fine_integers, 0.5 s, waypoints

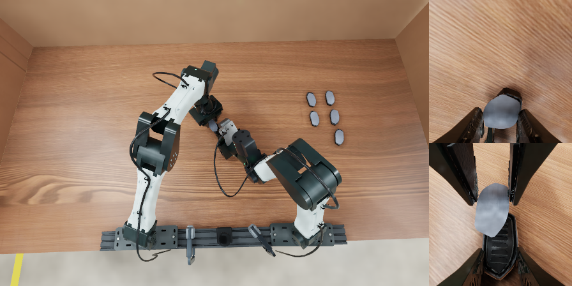R 354 0 14, 69 51 -52, 59 -80 0, 30. L 394 38 38, -17 -17 -97, 58 -82 5, 25. Camera 19 0 903, 32 3 -95, -2 -100 -4
35411,15,1353,-23750,-7784,-13314,3008,39402,3764,3779,28700,9050,-3208,2458

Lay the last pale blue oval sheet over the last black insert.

35221,-63,1072,-23810,-7896,-13142,2480,38915,2653,3222,28743,9109,-3736,2010
